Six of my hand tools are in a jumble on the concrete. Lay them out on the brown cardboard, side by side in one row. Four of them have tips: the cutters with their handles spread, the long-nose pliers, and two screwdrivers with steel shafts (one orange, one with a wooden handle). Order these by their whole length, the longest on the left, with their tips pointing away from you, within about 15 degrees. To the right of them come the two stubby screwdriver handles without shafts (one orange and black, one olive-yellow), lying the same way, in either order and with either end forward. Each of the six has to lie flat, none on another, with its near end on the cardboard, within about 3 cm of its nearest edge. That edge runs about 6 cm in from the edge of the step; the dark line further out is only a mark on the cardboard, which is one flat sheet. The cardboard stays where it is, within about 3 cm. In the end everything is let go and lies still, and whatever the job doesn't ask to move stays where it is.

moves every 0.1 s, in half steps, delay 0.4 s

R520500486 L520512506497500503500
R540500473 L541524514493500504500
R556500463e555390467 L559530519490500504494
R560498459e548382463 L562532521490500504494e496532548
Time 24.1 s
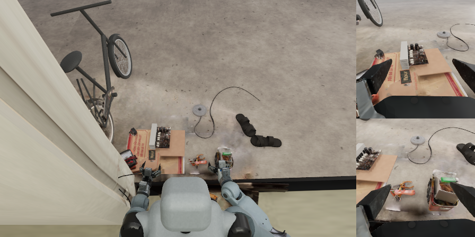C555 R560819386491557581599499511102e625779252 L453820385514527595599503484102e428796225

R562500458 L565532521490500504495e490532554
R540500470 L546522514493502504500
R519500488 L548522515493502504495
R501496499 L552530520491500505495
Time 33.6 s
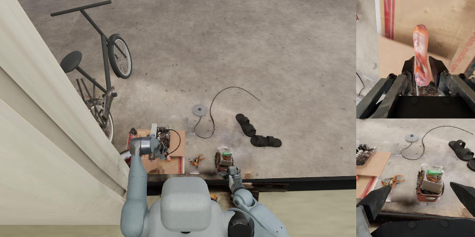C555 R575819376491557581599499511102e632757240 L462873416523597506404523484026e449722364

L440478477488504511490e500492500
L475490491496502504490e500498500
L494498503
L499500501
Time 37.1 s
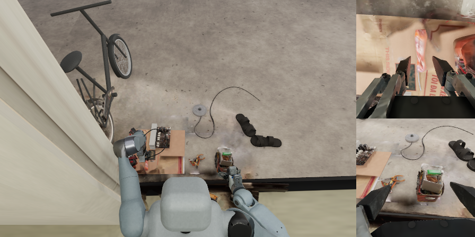C555 R575819376491557581599499511102e632757240 L429870404500599486400499494039e431721361

L507502502500498497500e497502500
L528506509504496493500e500504500
L560510523509490486500e504506502
L594514532512486481500e507510502
L621514540515482475500e510514504
L637510549516478471500e511516503
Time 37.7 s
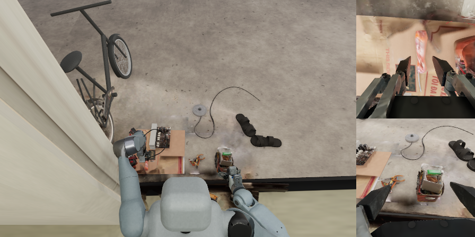C555 R575819376491557581599499511102e632757240 L431871405502599488400501492039e431722361

L651502555518472467500e513518505
L660496561519466465500e513522505
L661486562516462465500e514524503
L657480561512456464500e515526505
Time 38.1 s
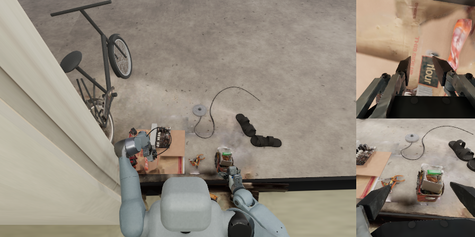C555 R575819376491557581599499511102e632757240 L453873413521598499404520480039e432725362

L647474562511452465500e518528505
L633474556507448466500e517530503
L619476547501446469500e518530502
L601480537495444472500e518530502
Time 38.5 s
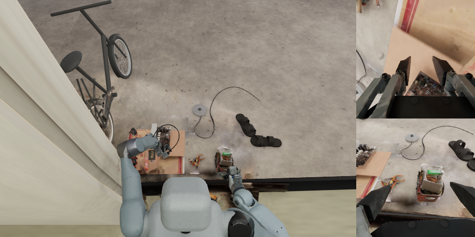C555 R575819376491557581599499511102e632757240 L485870428542588521422547458039e435729363

L587486525488442473500e518530502
L576496508482444475500e517530500
L565504490478446480500e517530500
L557512473474450481500e516528499
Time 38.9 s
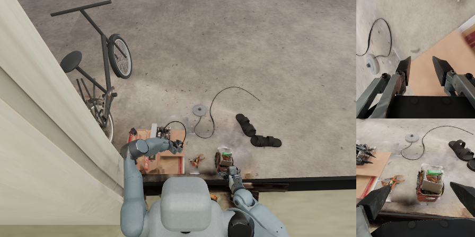C555 R575819376491557581599499511102e632757240 L509865439547578542457561434039e438735363

L552516459471454484500e516528499
L548520446466458488500e516526499
L550518436465464489500e516524499
L548516432466470491500e514522498
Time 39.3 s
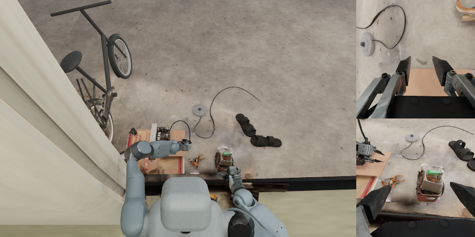C555 R575819376491557581599499511102e632757240 L521866439540578548498553415039e441741363

L543514432468476492500e511520497
L541510436472480494500e511516497
L534506446476486495500e509512497
L527504455483490497500e507510499
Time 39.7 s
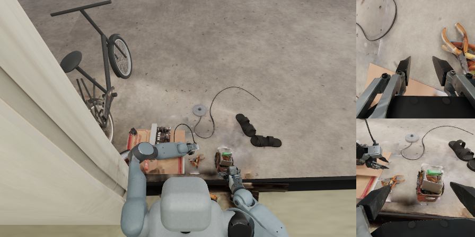C555 R575819376491557581599499511102e632757240 L529870427534586538527530408039e444745363

L515502475490494498500e503506500
L507502487e501502499
L503500494
hold
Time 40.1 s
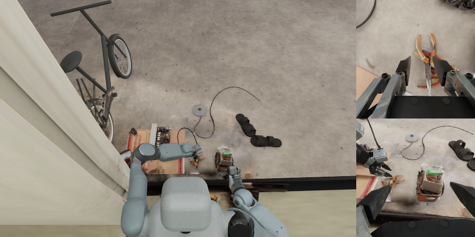C555 R575819376491557581599499511102e632757240 L536871416534590527538513409039e446748363

hold
hold
hold
hold
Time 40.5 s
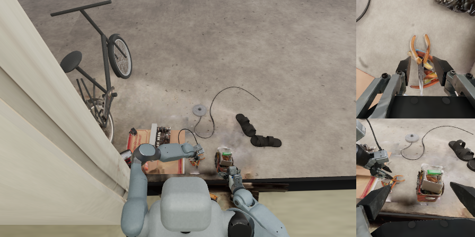C555 R575819376491557581599499511102e632757240 L537871414534591525539511409039e447749362

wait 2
L504508504500500500509
L510518507500500500509
L512528510500500500521
L514534512500500500516
L514538515500500500518
L512540516500500500510
L508536514500498500506
L505532514e510546485
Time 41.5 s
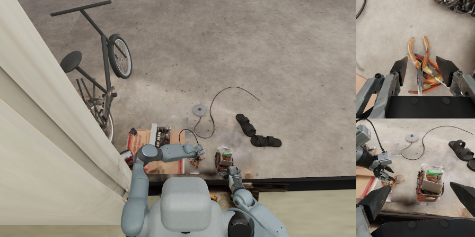C555 R575819376491557581599499511102e632757240 L540876416534591525538511408059e450752362

L504520507
L504512504
L503504503501500499460
L501502501500500500460
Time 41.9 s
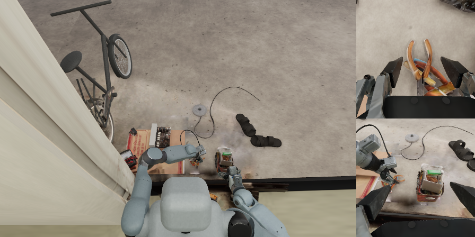C555 R575819376491557581599499511102e632757240 L542883418534591525538511408068e455758360

L500502500500500500460
L499500501500500500460
L499502501500500500460
L499500501500500500460
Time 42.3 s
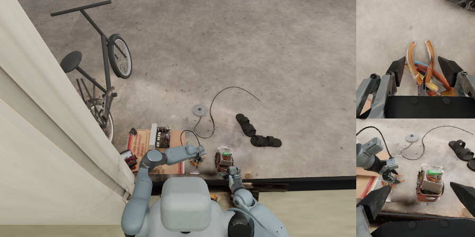C555 R575819376491557581599499511102e632757240 L542884418534591525539511408047e455762359

L499492501
L500484500
L501468501
L503456500
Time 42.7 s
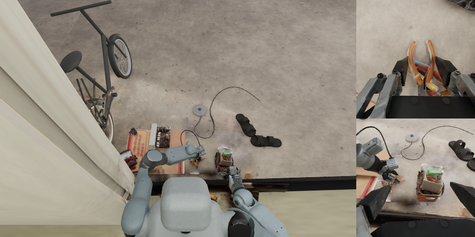C555 R575819376491557581599499511102e632757240 L543884418534591525539511408047e455762359

L501442501
L503434500
L506456500
L507484499
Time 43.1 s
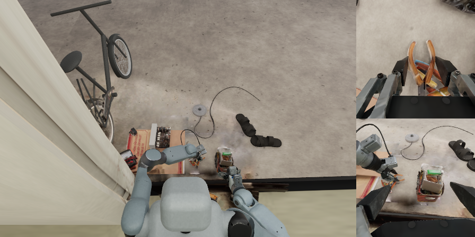C555 R575819376491557581599499511102e632757240 L542879419533591525539511409047e453759360

L502500496
hold
hold
hold
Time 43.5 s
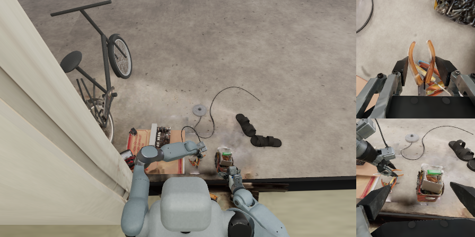C555 R575819376491557581599499511102e632757240 L542871419534591525539511408047e450755361

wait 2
L498500504503502500490e499498501
L491500517511506503490e499494501
L484496535520514506490e500488503
L476492550528522509490e500480506
L473488562538528511490e500474506
L471484563542536512490e501468507
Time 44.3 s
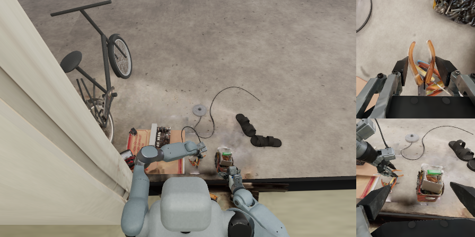C555 R575819376491557581599499511102e632757240 L542871420534590527537514408047e450754361

L473480556542544515490e501464507
L473476550545550518490e501460507
L476478533542558518490e501456507
L470488509535564522490e501454507
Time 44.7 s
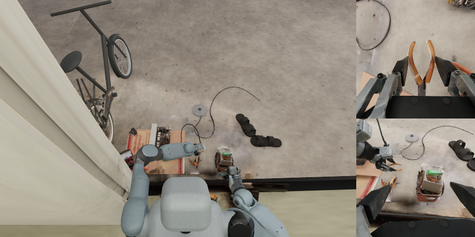C555 R575819376491557581599499511102e632757240 L538869431535583543516539410047e450749363

L459496492529568525490e500452506
L444506470523570527490e501450504
L421520451515572530490e503448503
L396530436505570534490e501450501
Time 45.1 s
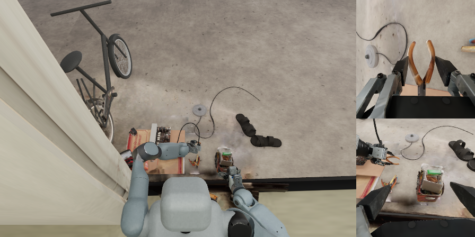C555 R575819376491557581599499511102e632757240 L533864438545574550474564428047e450741364

L367532430498564538490e500450500
L342528424489558541490e501450499
L324520422483552541490e500452497
L314508426481544541490e500456497
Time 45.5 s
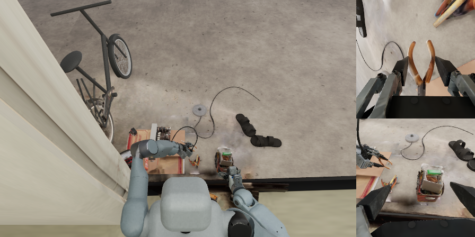C555 R575819376491557581599499511102e632757240 L519868428552579532431561461047e450731364

L312496430479536539490e502460496
L319484437478528538490e502464496
L339476446481522535490e502470496
L370474458485516528490e502476496
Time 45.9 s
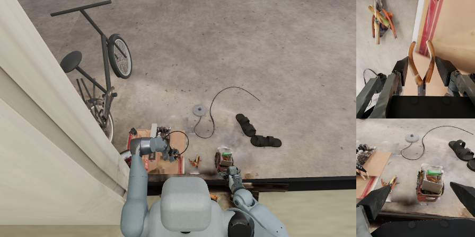C555 R575819376491557581599499511102e632757240 L485872411534594505407534489047e450722364

L403476468488510519490e500482497
L441484481491504511490e501492499
L476492492496502504490e500498500
L493498501
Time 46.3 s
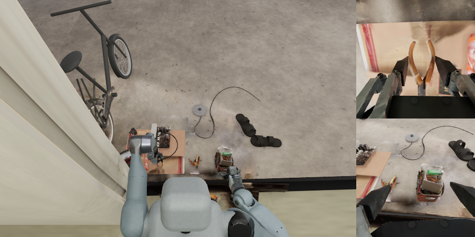C555 R575819376491557581599499511102e632757240 L452869399510599487401510502047e450716363

hold
hold
hold
hold
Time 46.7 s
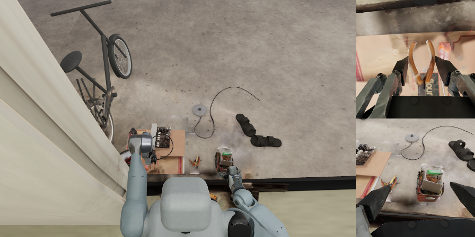C555 R575819376491557581599499511102e632757240 L444867397505598483400506504047e450715363

L501514501
L501528501
L501552499e465544503
L500566503e453560503
L504548502
L506538503
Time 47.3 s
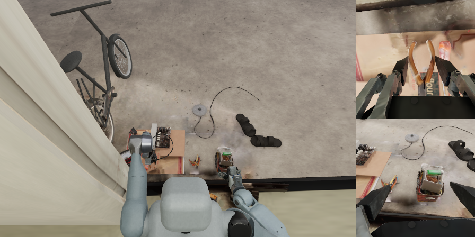C555 R575819376491557581599499511102e632757240 L444869397505598483400506504047e449718363

L500540506e468540498
L500542500e460542496
L506534500
L504528496
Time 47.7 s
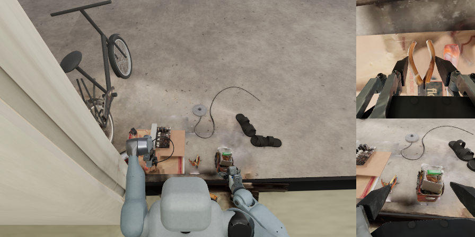C555 R575819376491557581599499511102e632757240 L445879397505598483400506504047e443726364

L503520492
L503514489499500501514e484512498
L502510487497500500514e484508498
L503506486499500499512
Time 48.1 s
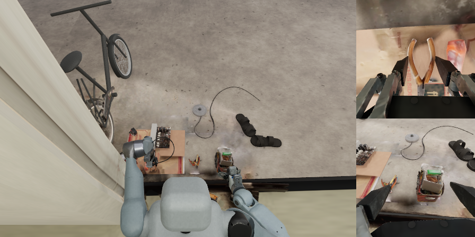C555 R575819376491557581599499511102e632757240 L444885399505599484400505504047e439732364

hold
hold
hold
hold
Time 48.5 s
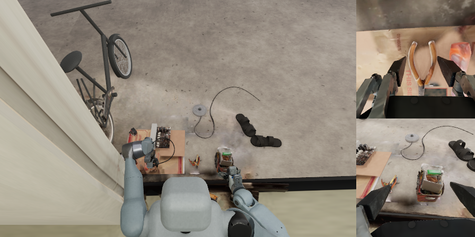C555 R575819376491557581599499511102e632757240 L445887397505599484400506504059e438734363

L497484500
L500468500
L500434503
L503408500e472418491
L501436501e475446491
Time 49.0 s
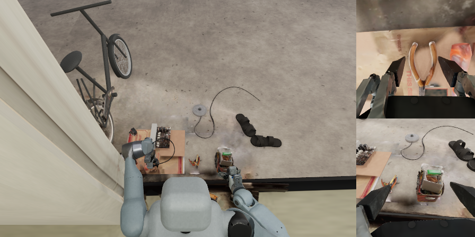C555 R575819376491557581599499511102e632757240 L444886397505599484400505504059e437731363

L509478497
L507502490
L503502497
hold
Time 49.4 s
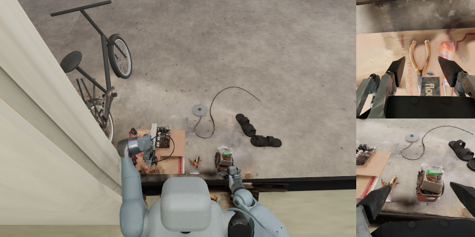C555 R575819376491557581599499511102e632757240 L444872399504599485400505504059e434722362

hold
hold
hold
L516500502500492500500
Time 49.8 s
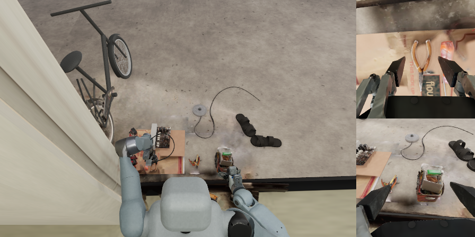C555 R575819376491557581599499511102e632757240 L444872397505599484400505504059e434720362

L532498502501482501500
L556498507504474502500
L571498507506468500500e500498500
L545498504503480500500e480504497
L547498500503478500494
L559500504504468502494
L550498500501482499495e490508498
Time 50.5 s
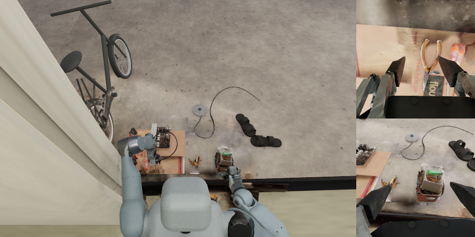C555 R575819376491557581599499511102e632757240 L454872399506599488401504486059e436720362

L547498503504480499495e482512498
L558500506504466499500
L555498497500480497500
L548500501501480499500
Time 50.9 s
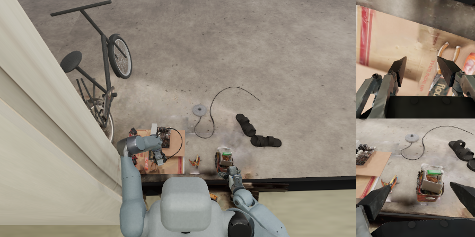C555 R575819376491557581599499511102e632757240 L464871400507599491404504471054e436721362

L556500507506468500500e492520500
L578498503504466499494e493526501
L582498499503464494494
L548500501502480496495
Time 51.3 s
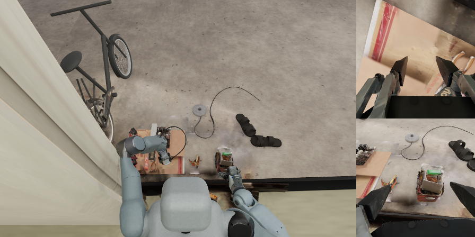C555 R575819376491557581599499511102e632757240 L472871401509599495412505452051e435723362

L547500500500480497495
L558500506501468499500e501530501
L549498503503480497500e494528500
L551498501502478496500
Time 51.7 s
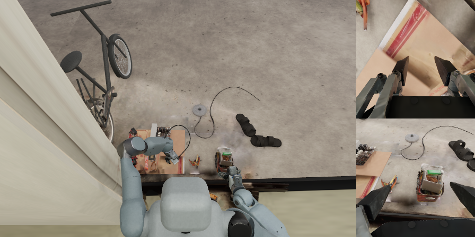C555 R575819376491557581599499511102e632757240 L486871403511599500424509435045e435727363

L555500509502466496500
L580498506503464492494
L575498509504464493494
L542498504502480496495e501534499
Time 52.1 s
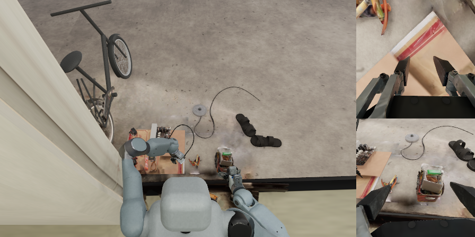C555 R575819376491557581599499511102e632757240 L495871404511599504438510422042e437731363

L547498503502480496495e500540497
L555500509502466496500
L575498503500468492495
L562498504502474493500
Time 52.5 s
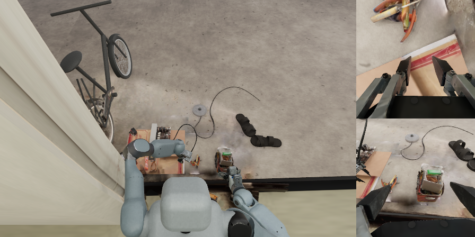C555 R575819376491557581599499511102e632757240 L509870405515599509456514411037e440737363

L544500508502476496500
L527500502500486497500
L521500502500490497500
L520500506500488497500
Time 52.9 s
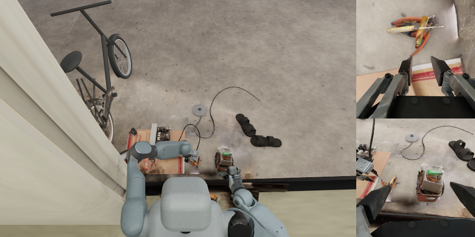C555 R575819376491557581599499511102e632757240 L520870407516598513478517404032e442743363

L524500502500488497500
L518500502500490497500
L516500502500492497500e516496502
L510500502e514488503
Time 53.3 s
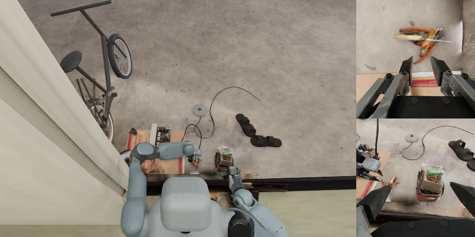C555 R575819376491557581599499511102e632757240 L526870407517597515487517402031e445747363

L507498504501496501500
L508500506501494499500
L514500503501492499500
L507500499493456493500
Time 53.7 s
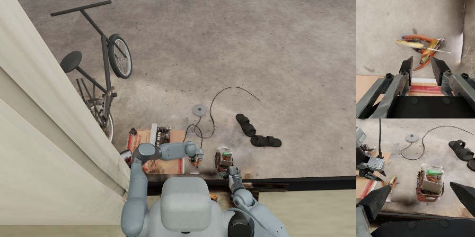C555 R575819376491557581599499511102e632757240 L529870407518597516493517402031e447748363

L504500499486420485500
L493500504485408487500
L490500504482400487500
L490500501481396485500
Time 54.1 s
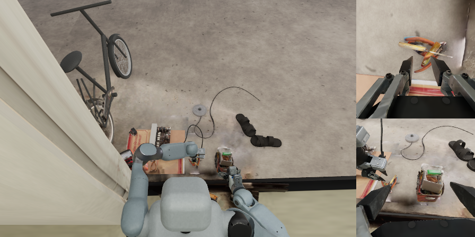C555 R575819376491557581599499511102e632757240 L532870407519597516509515402031e448748363

L493502498481396483500
L500504494482402481500e481536488
L504502493482408481500e489524491
L499498499490450493500
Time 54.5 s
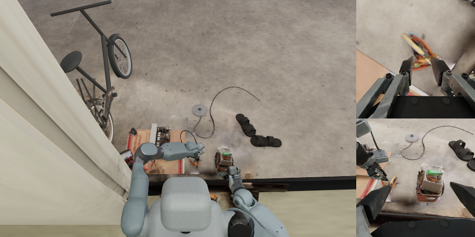C555 R575819376491557581599499511102e632757240 L531870409517597518569502427031e448749362

L499500496496488498500
hold
hold
hold
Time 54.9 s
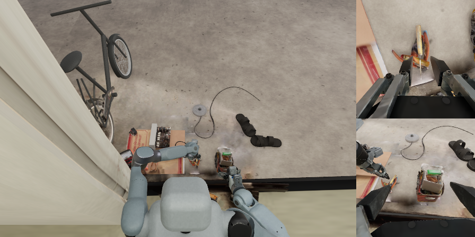C555 R575819376491557581599499511102e632757240 L531870409517597518597487479031e445756360

L503516500503500500495
L506532503504500502495
L506548500503500503495
L506552506503500503500
L503546509
L500536508
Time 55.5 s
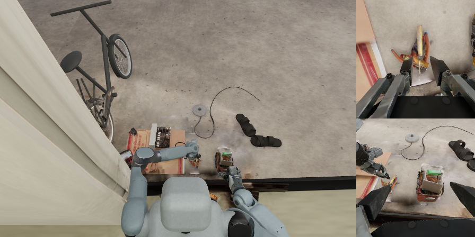C555 R575819376491557581599499511102e632757240 L532873409517597519597487479028e446759360

L498522507e506524489
L497514503e500522492
L500506497500500500474
L499502501500500500474
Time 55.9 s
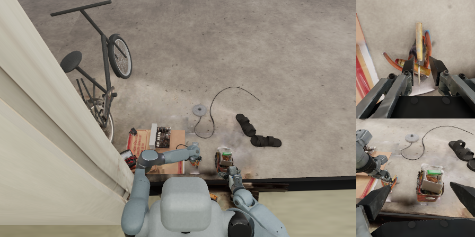C555 R575819376491557581599499511102e632757240 L533881410516597520597488479026e450763358

L499500501500500500484
L499500501500500500491
L499500499500500500491
L499500499500500500491
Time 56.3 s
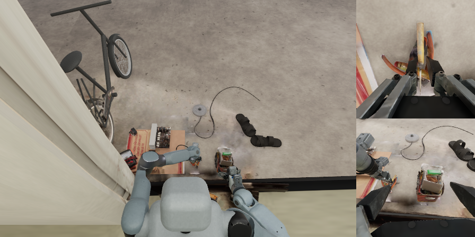C555 R575819376491557581599499511102e632757240 L533883410516597520597489478010e451766357

L500492500
L500484500
L501454501
L501430501
L506448503
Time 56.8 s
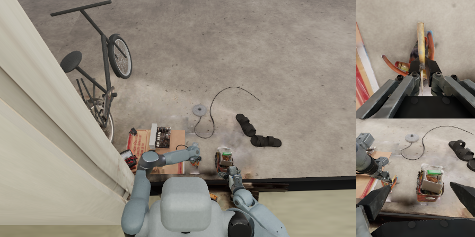C555 R575819376491557581599499511102e632757240 L533883410515597520597489478010e450765357

L506480500
hold
hold
hold
